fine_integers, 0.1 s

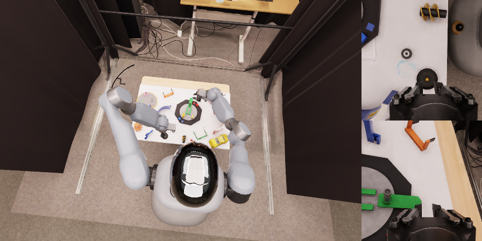R 671 -11 39, 31 45 -84, 95 -12 29, 21. L 316 181 59, 0 0 -100, -100 0 0, 23. Camera -1 42 1400, 31 2 -95, 10 -99 1
67108,-1116,3934,-21087,-20043,-8470,2056,31566,18139,5892,22232,-22160,-9,2269

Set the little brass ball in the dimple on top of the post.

67492,-896,3029,-21132,-20144,-8504,2049,31573,18158,5885,22230,-22177,2,2244
